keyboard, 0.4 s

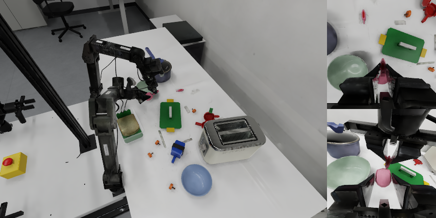R -99 707 683, 84 41 36, 48 -23 -85, 44. L -51 687 695, 30 95 -3, 27 -12 -96, 15. Camera 798, 0 78 63, 100 0 0

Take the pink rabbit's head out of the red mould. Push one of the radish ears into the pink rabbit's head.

R> a1 x44 L> a7 f4 s2 x15
